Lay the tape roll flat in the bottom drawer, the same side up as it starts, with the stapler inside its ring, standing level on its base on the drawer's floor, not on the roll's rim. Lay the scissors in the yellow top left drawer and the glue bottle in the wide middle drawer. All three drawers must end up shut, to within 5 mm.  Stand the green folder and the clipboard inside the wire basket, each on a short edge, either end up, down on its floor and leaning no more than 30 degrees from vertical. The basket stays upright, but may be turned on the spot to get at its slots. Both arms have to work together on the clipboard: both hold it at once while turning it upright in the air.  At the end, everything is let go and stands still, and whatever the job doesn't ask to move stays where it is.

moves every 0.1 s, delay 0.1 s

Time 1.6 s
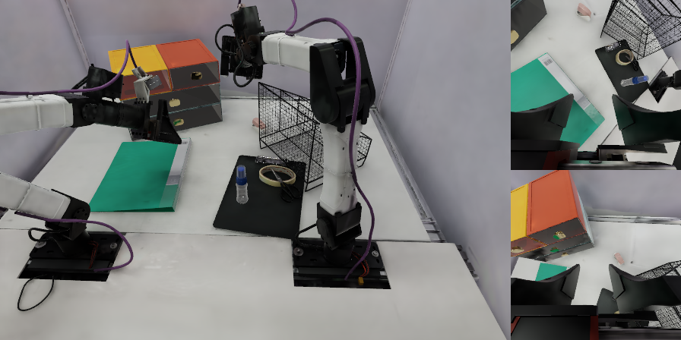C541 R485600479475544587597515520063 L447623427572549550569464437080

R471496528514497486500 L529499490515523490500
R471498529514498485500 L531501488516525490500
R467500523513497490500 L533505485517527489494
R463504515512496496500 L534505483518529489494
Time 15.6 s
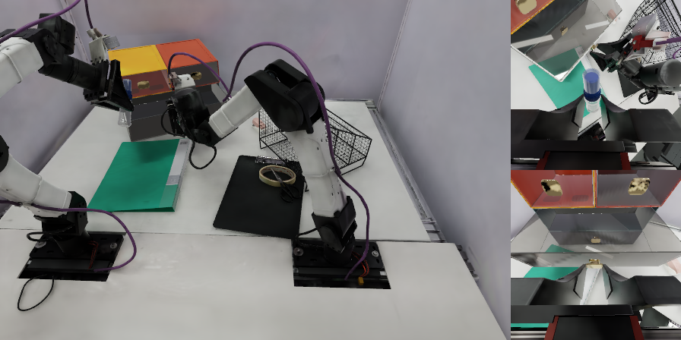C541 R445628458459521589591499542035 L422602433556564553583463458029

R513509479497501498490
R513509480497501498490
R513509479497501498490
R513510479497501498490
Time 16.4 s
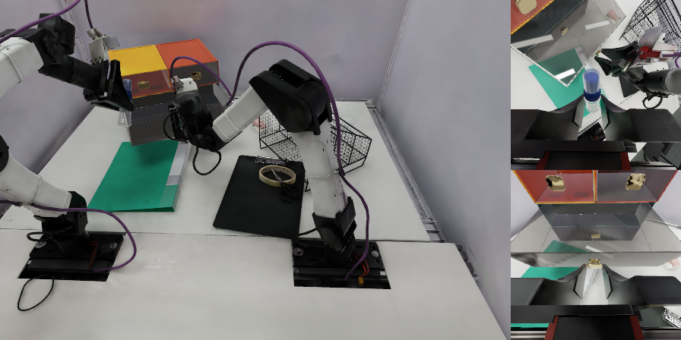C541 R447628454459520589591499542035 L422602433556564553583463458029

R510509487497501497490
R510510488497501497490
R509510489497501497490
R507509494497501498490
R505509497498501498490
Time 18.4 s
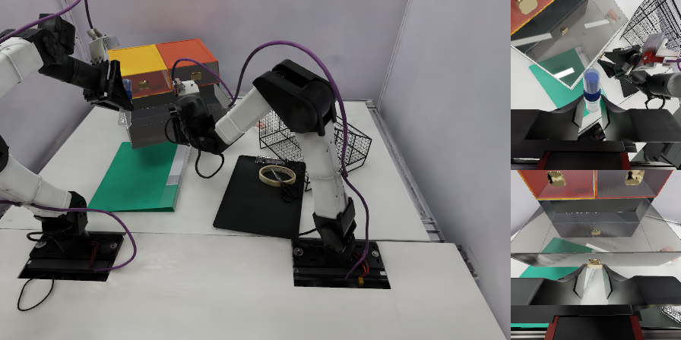C541 R448629450459522589591500542035 L421603433556564553583463458029

R501503501
R501503501
R501503500
R501503500
R501503501
R501503501
R501502501
R501502500
R501502500
R501502500
R501502501
R501502501 L502502507500502505490
R501502501 L503504513500505510490
L505507521501508516490
L506506527502512521490
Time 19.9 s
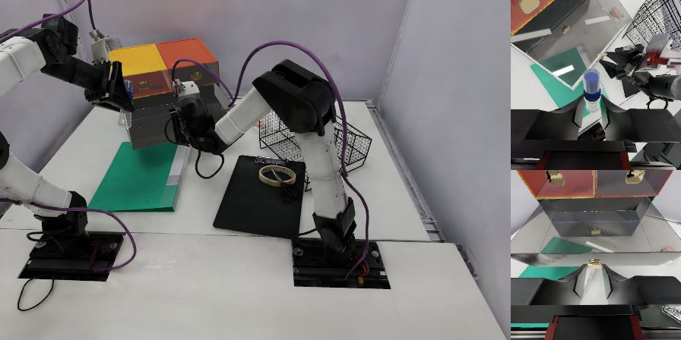C541 R448629450459522589591500542035 L422604434553567552584465458029

L505505527503514524490
L503505527503514525490
L502507526503515526490
L501508525502515527490
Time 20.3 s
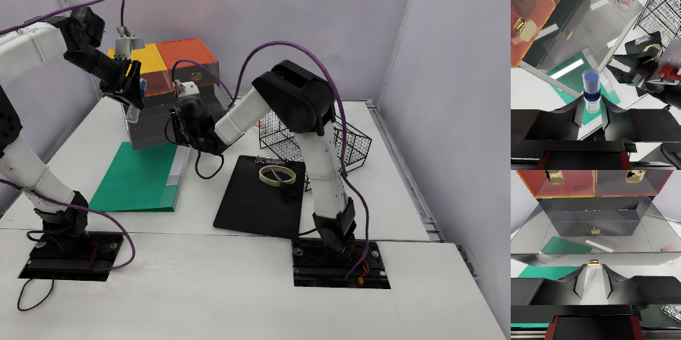C541 R448630450460522589591500542035 L424607443545576546584482448029

L501508524502515527490
L500507524502515527490
L500507523502515527490
L500507524502515528490
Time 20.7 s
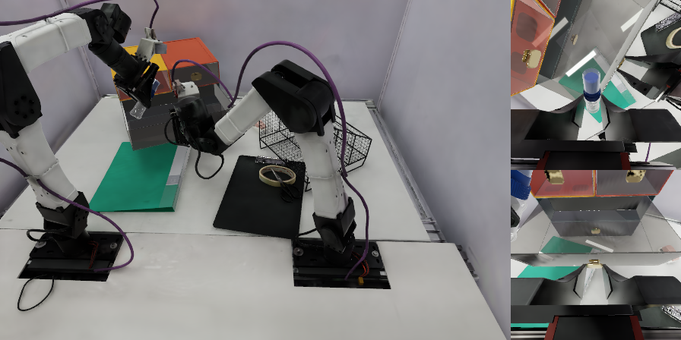C541 R448630450460522589591500542035 L426611451533585542578501437029

L500507524501516528490
L500507524501516528490
L499507524501516528490
L498508523500515529490
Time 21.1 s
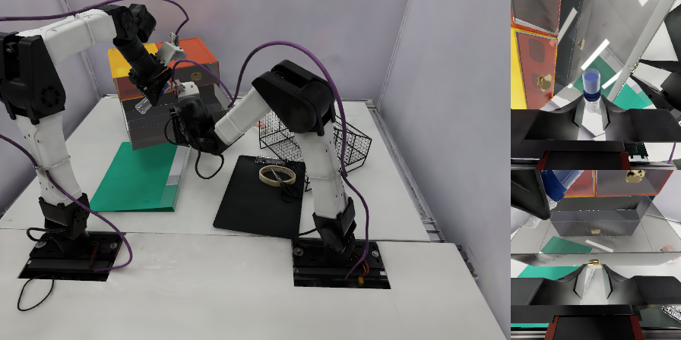C541 R448630450460522589591500542035 L428614460518590540567518428029

L498514522498515528490
L498520521497514527490
L494530514494511522490
L492534508492508517490
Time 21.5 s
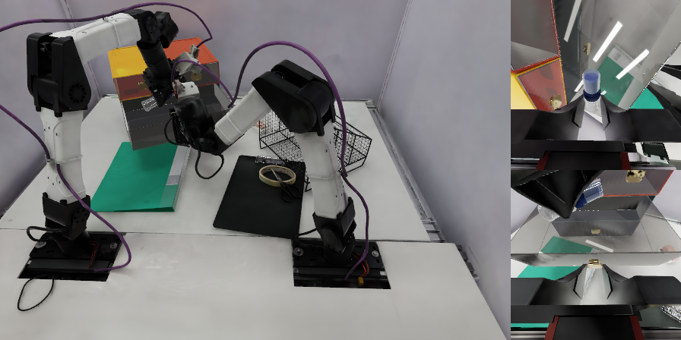C541 R448630450460522589591500542035 L429621467503593537552530420029

L492534504491505513490
L493535503491504510490
L494530502492503508490
L494525502493503507490
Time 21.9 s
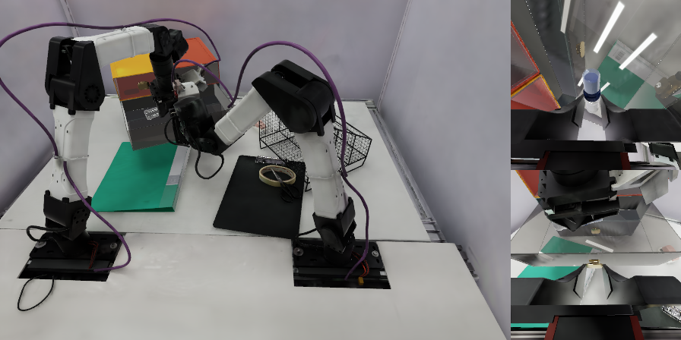C541 R448630450460522589591500541035 L428631469495596529546528416029

L495520501495503506490
L495517501495503506490
L495512500496503505490
L495509499497503505490
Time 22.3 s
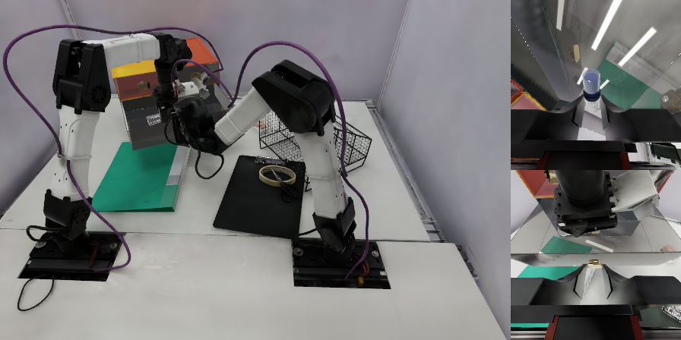C541 R448630450460522589591500541035 L428637469493597525545526414029

L495505499498503504521
L495503499498502504521
L494503498498502504520
L494503497497502504500
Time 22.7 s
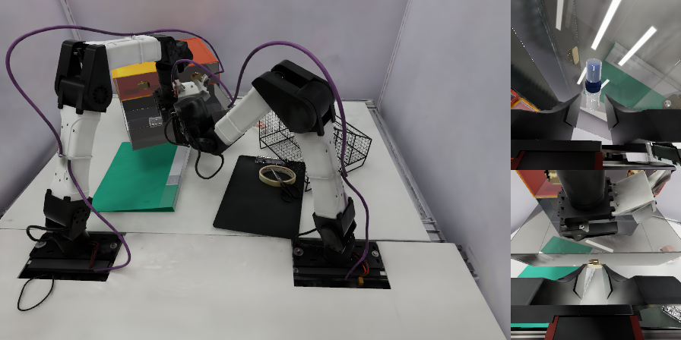C541 R448630450460522589591500541035 L428638470493597525545526414047

L495503497497502504500
L496504497497502503500
L497503497497501503500
L499488496501500500500
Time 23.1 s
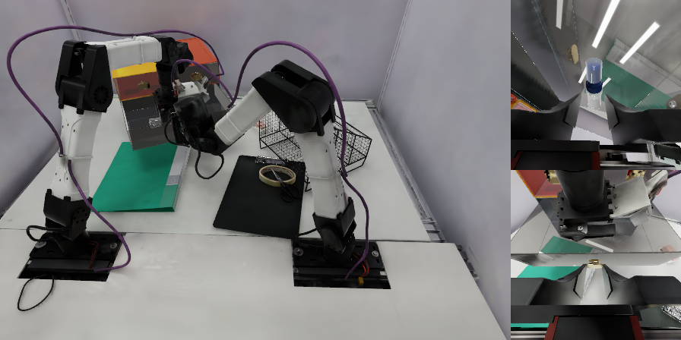C541 R448630450460522589591500541035 L427638470491597524542526413048

L501472496505500498500
L503456496509500495500
L504442495513500494500
L504440497514499493500
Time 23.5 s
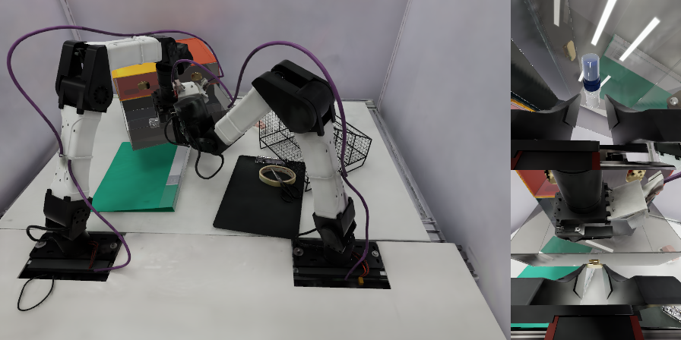C541 R448630450460522589591500541035 L426637468490597523542525413048

L501439491514498491500
L500443485512496489500
L499453482509496489500
L494461472506493486490
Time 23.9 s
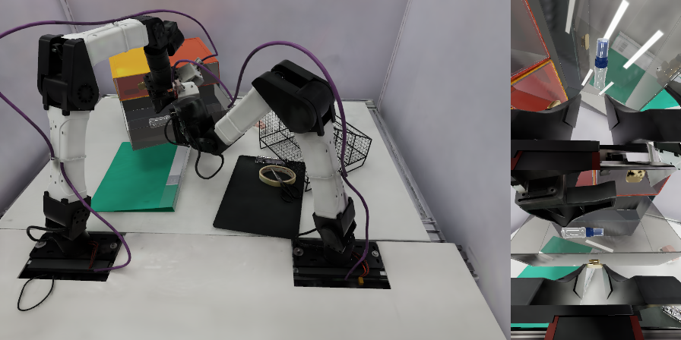C541 R448630450460522589591500541035 L425622467495594535544533416048

L490471465503491484490
L488478461501490482493
L489477460501487481493
L492476459501487479493
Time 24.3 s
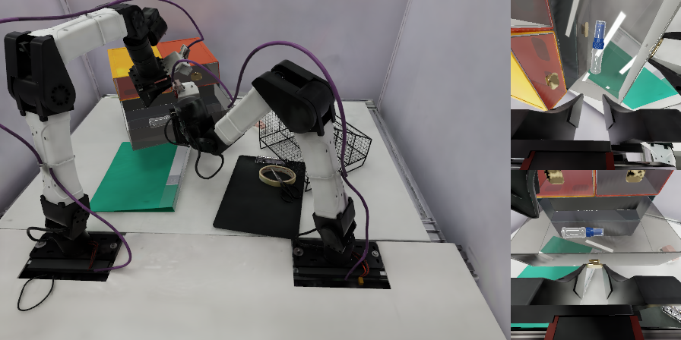C541 R448630450460522589591500541035 L421613458501593537552531420038

L497479460501488480495
R495498510 L501483457499487480493
R491498520 L505485454497486480494
R488497525 L508489457496486481495
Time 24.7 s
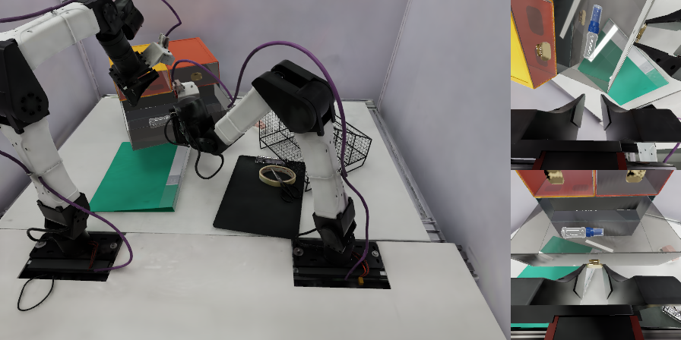C541 R448630451460522589591499541035 L418607446509592539564524427029

R484496533 L510491457496486482495
R482495537 L511493458495486483500
R482495537 L512494462495487485500
R482496538 L511495474496491488500
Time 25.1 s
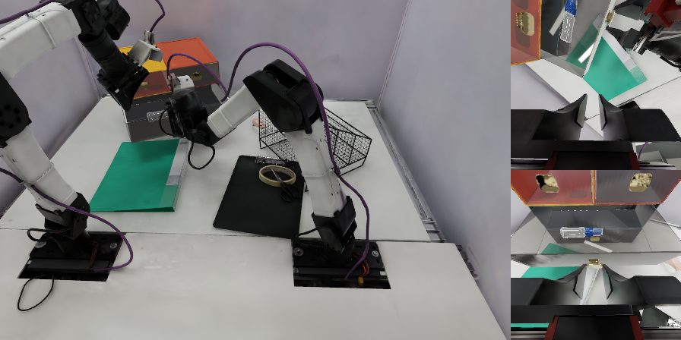C541 R444629461461523589592498540035 L418605435515591538575514435023

R481496538 L511497485498494491500
R482497535 L511500492498497493500
R481499537499497501490 L511500494499498494500
R481498537499497501490 L511499495500499494500
